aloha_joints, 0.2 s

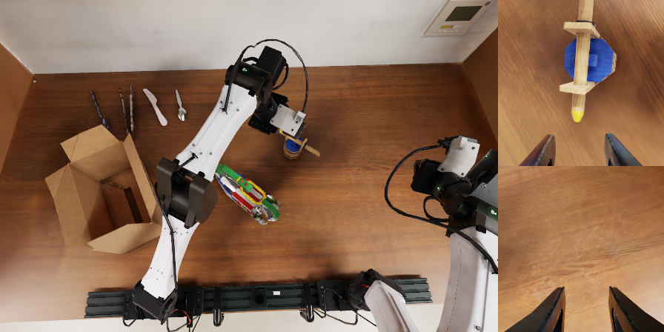R joints -35 62 50 -35 -14 -12, 282 -393 208, 68 -18 -71, -28 -96 -2, 30. L joints -31 141 144 -76 17 92, 439 -65 147, 8 -41 -91, -81 51 -30, 32. Camera 67 31 793, 36 -2 -93, -3 -100 0
[-0.547, 2.454, 2.518, -1.322, 0.303, 1.605, 0.35, -0.604, 1.075, 0.870, -0.605, -0.241, -0.218, 0.32]

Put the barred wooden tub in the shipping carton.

[-0.540, 2.536, 2.649, -1.378, 0.291, 1.724, 0.36, -0.608, 1.090, 0.878, -0.601, -0.202, -0.199, 0.32]
